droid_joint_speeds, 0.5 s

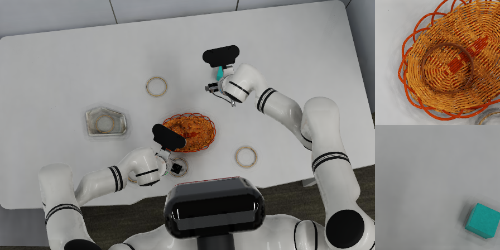R joints 65 107 -141 -41 55 51 44, 482 -110 85, 36 3 -93, 9 -100 1, 61. L joints -44 -107 156 80 -31 -54 -44, 277 71 15, 22 -16 -96, -58 -81 1, 2. Camera 17 49 1366, 27 -3 -96, -12 -99 0

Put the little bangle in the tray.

[0.00, 0.00, 0.00, 0.00, 0.00, 0.00, 0.00, 0.00, -0.08, 0.46, -0.30, 0.58, -0.32, -0.35, 0.05, 1.00]
